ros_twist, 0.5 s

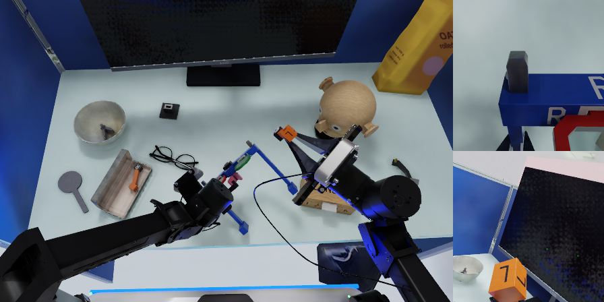R 286 -126 357, 63 76 18, 69 -65 33, 12. L 266 5 69, 48 -28 -83, 46 -73 51, 8. Camera -4 -5 864, 46 -1 -89, -2 -100 0

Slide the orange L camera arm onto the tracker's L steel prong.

right_twist: {linear: {x: 0.000, y: 0.000, z: 0.000}, angular: {x: 0.00, y: 0.00, z: 0.00}}
right_gripper: {position: 0.000}
left_twist: {linear: {x: 0.059, y: 0.060, z: 0.030}, angular: {x: 0.26, y: -1.01, z: -1.02}}
left_gripper: {position: 0.000}
